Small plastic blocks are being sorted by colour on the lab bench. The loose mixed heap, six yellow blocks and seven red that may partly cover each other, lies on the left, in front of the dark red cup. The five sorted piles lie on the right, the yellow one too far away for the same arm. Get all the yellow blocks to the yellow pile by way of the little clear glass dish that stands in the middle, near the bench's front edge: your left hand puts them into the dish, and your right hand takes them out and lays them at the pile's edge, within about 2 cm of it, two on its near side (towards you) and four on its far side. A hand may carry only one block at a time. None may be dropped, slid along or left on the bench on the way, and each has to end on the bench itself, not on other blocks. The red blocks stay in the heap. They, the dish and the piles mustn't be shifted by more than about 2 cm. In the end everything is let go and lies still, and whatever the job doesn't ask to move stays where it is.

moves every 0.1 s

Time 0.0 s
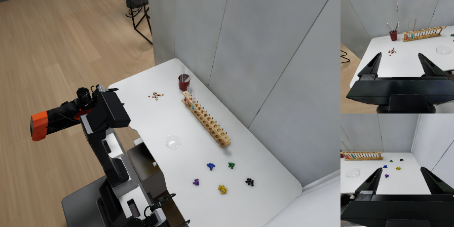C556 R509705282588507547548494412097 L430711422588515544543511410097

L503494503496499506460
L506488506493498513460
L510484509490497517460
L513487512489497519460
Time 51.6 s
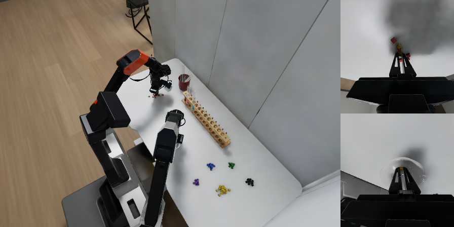C556 R501757372500600499597500476007 L474758464498600499466498406007

R508468495501505500500 L506469484
R516457490502510499500 L513461469502499498500
R534469475502514499500 L520470446502500497500
R547486463501515500500 L524481434502500497500
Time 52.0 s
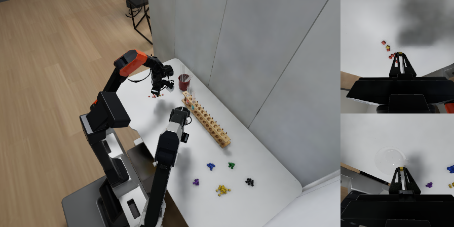C556 R510745366501600501593500464007 L479749451499600499472499404007

R554499452499517501500 L523489426
R554503451499518501500 L523492425501502499500
R552502453500517500500 L522493424500501499500
R553501454500517500500 L522493424500501498500
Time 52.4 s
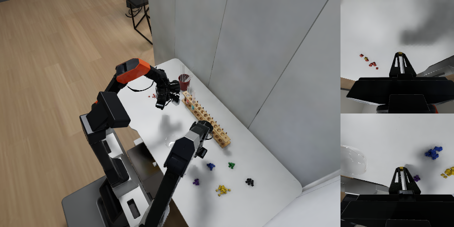C556 R531747348501600500582499443007 L486748423499600500475499403007

R552502454500517500500 L522493424
R553502454500517500500 L522494424501502499500
R553502454500517500500 L521496424500501500500
R554502454500517500500 L521498423
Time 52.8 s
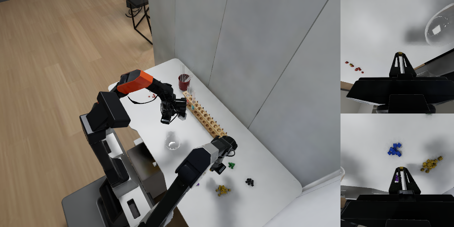C556 R549747332501600500570499428007 L493745399500600500478500403007

R549505458500517500500 L520499429500501500500
R544507463500517500500 L518501433
R530510475501510500500 L513506451
R519513485501503500500 L509511465
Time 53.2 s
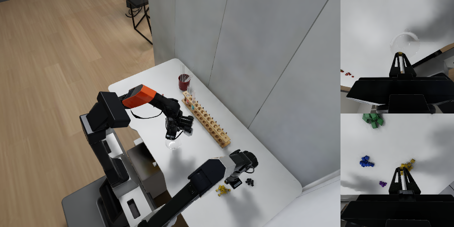C556 R566750318501600499554499416007 L500744375501600499477500403007

R507508494 L503508483
R502503499 L502503495
hold
L502497500
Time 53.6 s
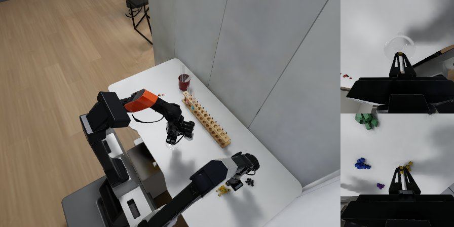C556 R567752316501600499554499416007 L500748371499600500476500403007

L502497500
L501496500
L501497500
hold
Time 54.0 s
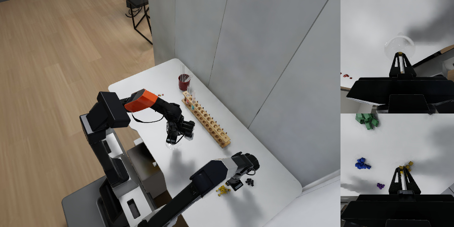C556 R567752316500600500554500416007 L501747371499600500476500403007

hold
hold
hold
R500505500 L499508501
R500511500 L499515501
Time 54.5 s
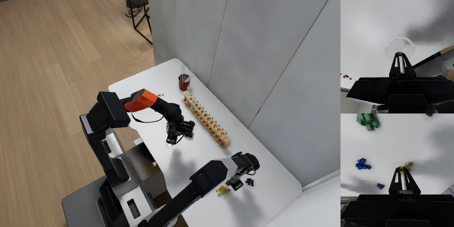C556 R568753317501600500554500416007 L501748371500600500476500403007

R500514500 L498520501
R499514499 L498521501
R499512499 L499519501
R499510499 L498516501
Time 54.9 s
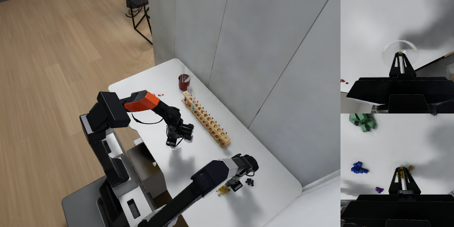C556 R568757317501600500554500416007 L501755371500600500476500403007

R499508499 L499512501
R498506499 L499509501
R498504500 L500506501
R499502500 L500503501
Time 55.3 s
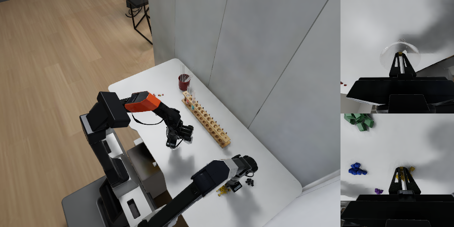C556 R568758317501600500554500416007 L501757371500600500476500403007

L500502501
hold
R499502500
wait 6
R500500500500500500514 L500500500500499500510
R500500500500500500506 L500500500500499500510
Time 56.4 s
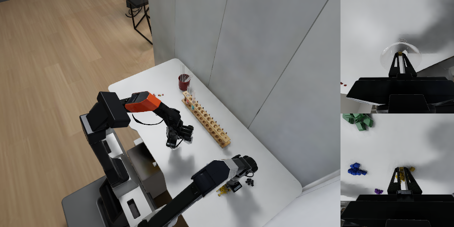C556 R568759316501600500554500416013 L501758371500600500476500403012

L500500500500500500507
hold
hold
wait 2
R500491500 L500490500
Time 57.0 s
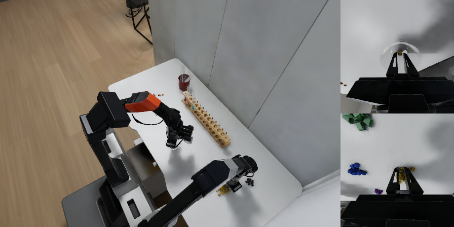C556 R568759316501600500554500416014 L501758371500600500477500403016

R500483500 L500480500
R490475509500495500500 L498468514500493499500
R480471519500490499500 L496459528500487498500
R463479533500485499500 L492470552500483498500
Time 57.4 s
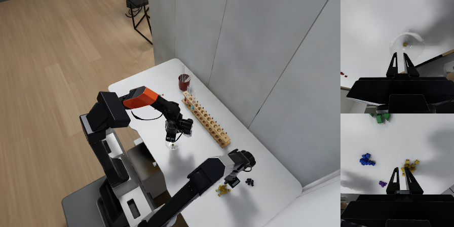C556 R564752319500600500559500419014 L499750375498600501484500401016

R453488541500483499500 L489485567499482498500
R446495543500483501500 L484496576500480499500
R446496543500483501500 L483498578500480499500
R447495542500483500500 L484498576500481499500
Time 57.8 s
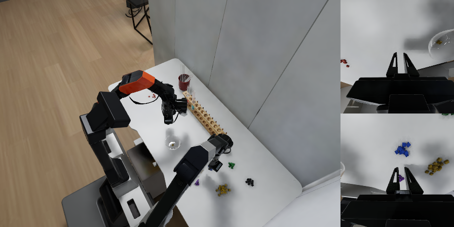C556 R545749335499600500575500434014 L494748401499600501508501400016

R448494543500483499500 L484498576499481499500
R447494543500483499500 L484500576499480499500
R448494543500482500500 L484501576500480499500
R448495544500482500500 L484502576500480500500
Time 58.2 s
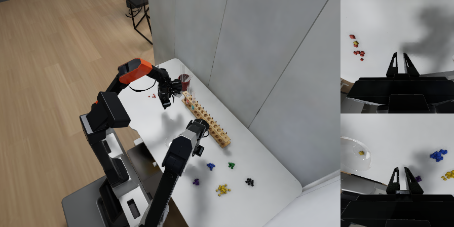C556 R522746354500600500590500456014 L488749433500600500535500406016

R449496544500483500500 L484503575500480500500
R452498540500484500500 L485505571500480500500
R458499536500484500500 L485508565500481500500
R470503526500490499500 L489513546499488500500
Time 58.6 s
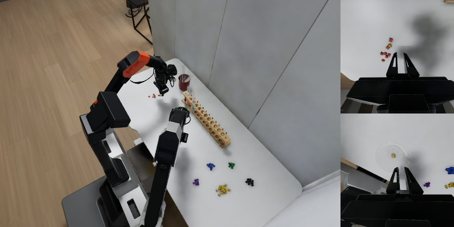C556 R505745368500600500597500476014 L483750458500600501557501418016

R480506518501496499500 L492516529499495501500
R491504507 L496512512
R498502502 L500506504
hold
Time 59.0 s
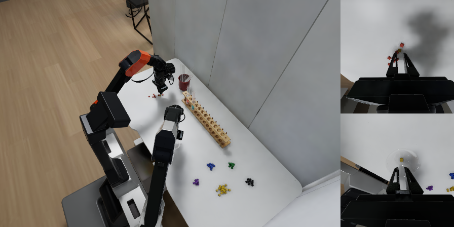C556 R501747371500600500598500478014 L481754464499600500560501420016

R502499500 L502499500
R502499500 L502498499
R502499500 L501498499
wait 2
R501508500500501500506 L501505500
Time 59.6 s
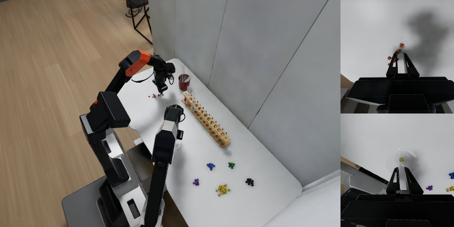C556 R501747372500600500598500478014 L481754464499600500559501419016

R502515501500500500506 L502511500
R502521500 L502514500
R501524499 L500514499
R500521498 L499511498
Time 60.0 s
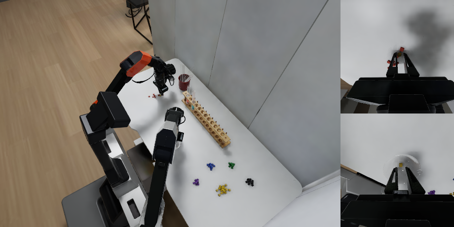C556 R502753372500600501597500477019 L482757464500600501559501419016

R500518498 L499508498
R500512499 L498505497
R500509499 L497503496
R500505500 L495501495
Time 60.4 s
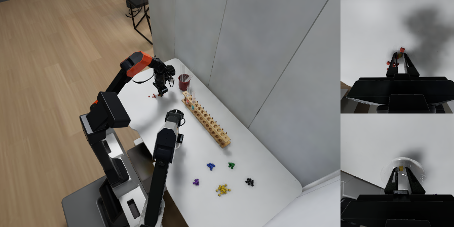C556 R501757372500600501597500477019 L481759464499600500559501419016

R500503500 L495500495
L497501497
L501502500
L501501500
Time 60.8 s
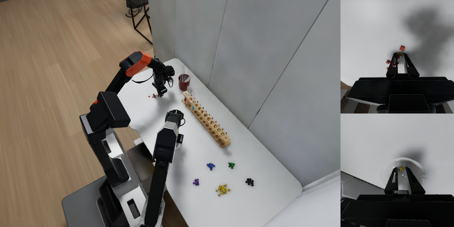C556 R501758372500600501597500477019 L481759463499600500559501419016

hold
hold
hold
R500500500499500500488 L500501499500500500489
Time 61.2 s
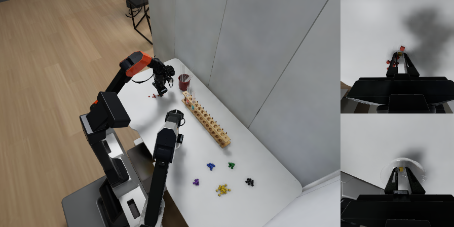C556 R501758372500600501597500478016 L481759463500600501559501419013

R500500500499500500488 L500501499500500500489
R500501499500500500493 L500501500500500500495
hold
hold
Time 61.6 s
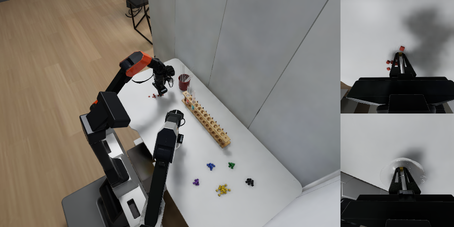C556 R502758372500600501597500478007 L481759463500600501559501419007

hold
R500490500500500500506 L500491499
R500481500 L500481499
R510467494500498500500 L504470484500506500500
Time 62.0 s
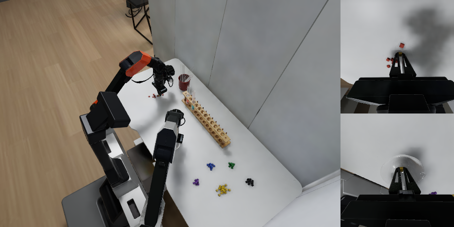C556 R501756371500600498597500478007 L480758462498600499559501419007

R520457487502497500500 L510462470501512498500
R538469473502497500500 L516471448501517498500
R550486461502496500500 L518483435501519498500
R556501451499497500500 L517491426500520499500
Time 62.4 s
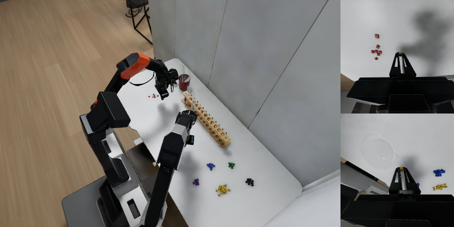C556 R517745360501600500599499487007 L485748443500600500541500409007

R555505450499497500500 L517494425500520500500
R554503452500497500500 L517494426501520500500
R555501453500497500500 L517494426501520499500
R556501453500497500500 L516495426500520499500
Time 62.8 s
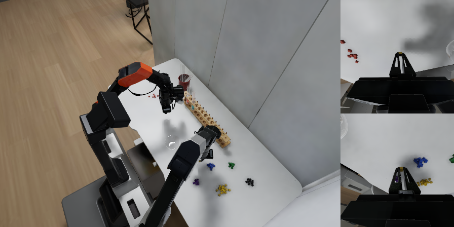C556 R538747342500600499600500495007 L491747415500600500516500401007

R556502453501498500500 L517495426500520500500
R556503453501498500500 L517497426500520500500
R556503453500497500500 L517499425500520500500
R552505457500497499500 L514501431501519501500
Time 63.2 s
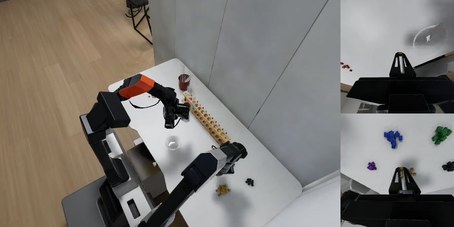C556 R557748326500600499600500502007 L497744392501600499494499400007

R547506461500497499500 L513503437501519501500
R532510473 L510508453501512501500
R521513484 L507512468501505501500
R509508494 L502510485
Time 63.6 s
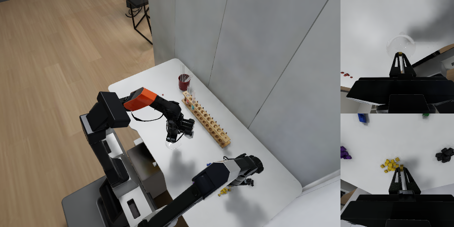C556 R570751314500600499600500505007 L501745372500600500477500403007

R503503500 L501506496
R501499501 L500502501
R501498502
R501498502 L500499502
R501498501 L500498502
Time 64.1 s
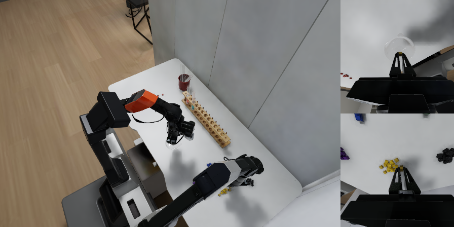C556 R571753314499600499600501505007 L501747371499600500477500403007

R501498501 L500499501
hold
hold
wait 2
R500505501 L500507500
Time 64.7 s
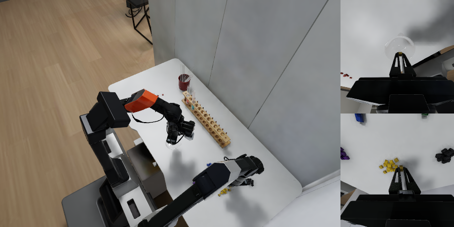C556 R571752314500600499600500505007 L501747371499600500477500403007

R500511501 L500515500
R500514501 L499520501
R498515499 L498522501
R498513500 L498519501
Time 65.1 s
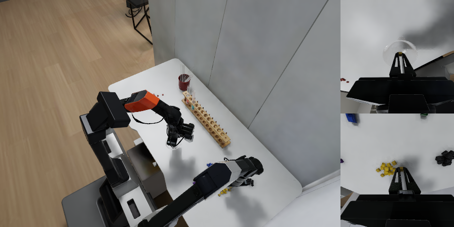C556 R572756314501600500600499505007 L501753371500600500477500403007

R498510500 L498516501
R498508500 L499512501
R498507500 L499509501
R498504500 L500506501
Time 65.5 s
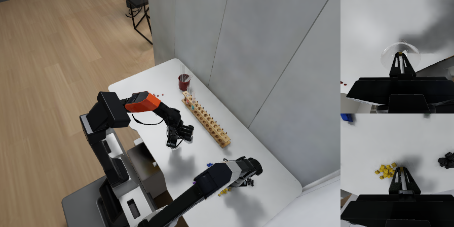C556 R572758314501600500600499505007 L501757371500600500477500403007

R498503500 L500503501
R498502500 L500502500
R498502500
R498502500
hold
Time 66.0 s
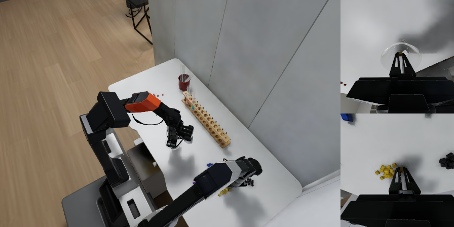C556 R572758314501600500600499505007 L501757371500600500477500403007

hold
R500501500500500500514 L500501500500500500512
R500501500500500500506 L500500500500500500512
L500500500500500500509
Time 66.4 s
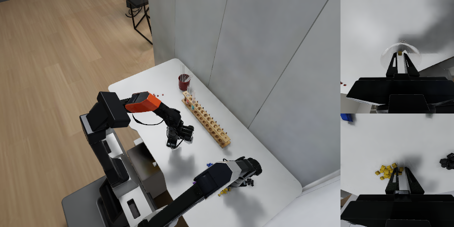C556 R572759314501600499600499505015 L501758371500600500477500403017

hold
hold
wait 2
R500490500 L500492500
R500481500 L500485500
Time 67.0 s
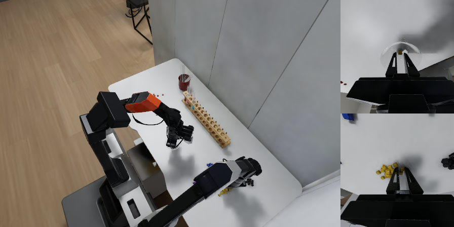C556 R571758314499600499600501505014 L500757371499600501477500403018

R488475511501502500500 L500471503499497499500
R478471522501504499500 L499460507499494499500
R460479536501504499500 L493462527499489498500
R449489542500504500500 L488471544499486498500
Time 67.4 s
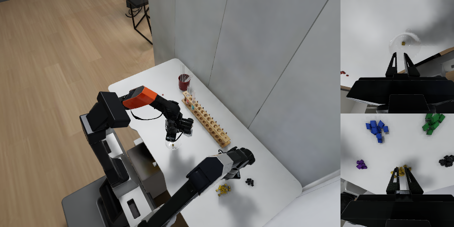C556 R561749324500600500600500496014 L498746377499600501486500401018

R443494544500503500500 L481481558500484499500
R444494544500503500500 L481485561500483498500
R445494544500503500500 L479487562500483498500
R446494545500503500500 L479488562499483498500
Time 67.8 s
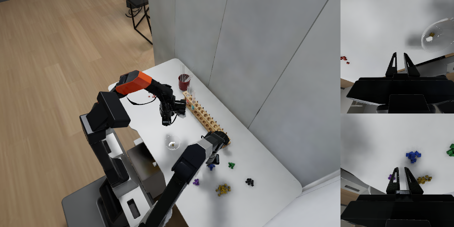C556 R542748339500600500599500489014 L492743396499600501504501400018

R445494544500502500500 L479489561499483499500
R445494544500502500500 L479490562500483499500
R446494545500503499500 L479491562500483499500
R446495545500503500500 L479492561500483498500
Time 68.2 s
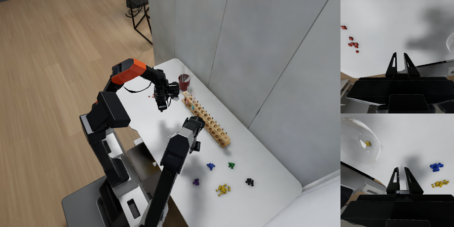C556 R518746357500600500598500481014 L483741422499600500527501404018

R450496542501503500500 L481493556500483498500
R455497538501503499500 L482494550500483499500
R468502527 L487495537500484499500
R478505520 L490496528500484500500
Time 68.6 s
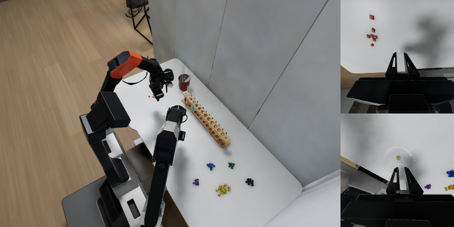C556 R503745370500600501597500477014 L477739438499600501545501411018

R491504509 L495497515500490500500
R498502503 L499498505500496499500
hold
R502498500
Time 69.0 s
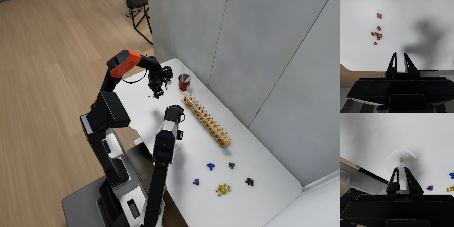C556 R501747371500600500597500477014 L476739442499600501553501415018

R502497500
R502498500
hold
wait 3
R501507501500501500506
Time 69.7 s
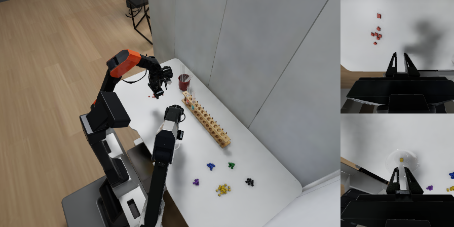C556 R501747372500600500597500477014 L476738441500600501553501415018

R502515501500502500506
R502521500
R502525498498502501500
R501522498
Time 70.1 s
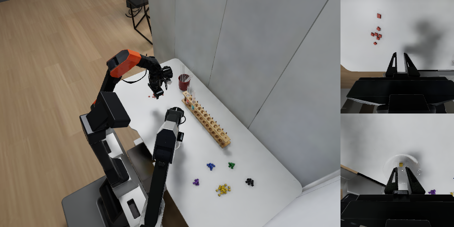C556 R502752372501600501597500476019 L476738441500600501553501415018

R500518499
R500513499
R500509499
R500506499
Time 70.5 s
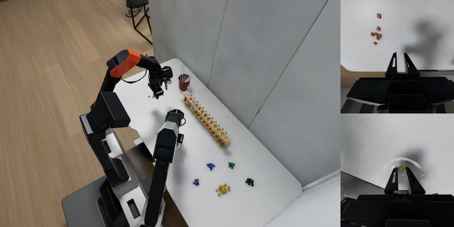C556 R502757372500600500597500475019 L476738441500600501553501415018

R500504499
R500502499
R500502499
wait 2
R501501500500500500488
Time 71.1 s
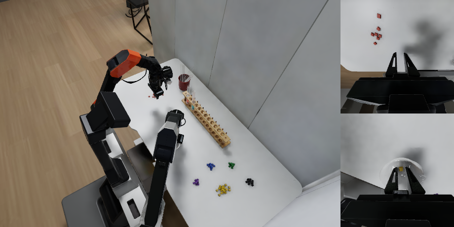C556 R502758372500600500597500475016 L476738441500600501553501415018

R500501500500500500488
R500501500500500500493
hold
hold
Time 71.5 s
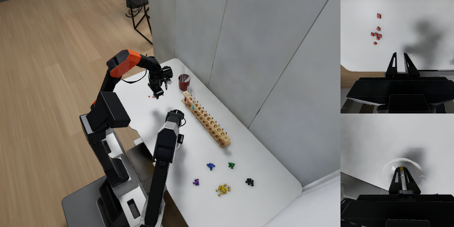C556 R502758372500600500597500475007 L476738441500600501553501415018

hold
R500492500500500500506
R500483500
R507469495500495500500
R514457491502489500500
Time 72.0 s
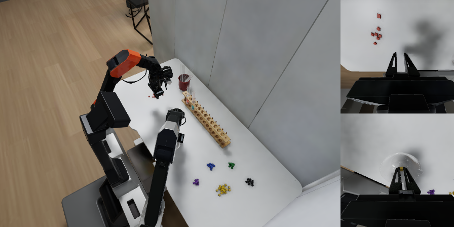C556 R503752370500600498598500481007 L476738441500600501553501415018

R533467478503486500500
R547483466502485499500
R555497455499486499500
R553503454499486500500
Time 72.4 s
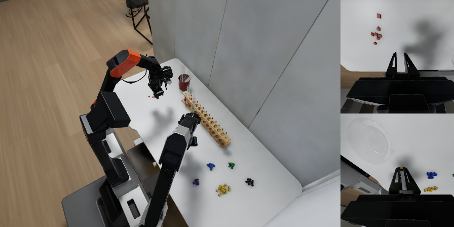C556 R520746358501600500600499506007 L476738441500600501553501415018

R553502456500486501500
R553500456500486500500
R554500457500486500500
R553501457500486500500
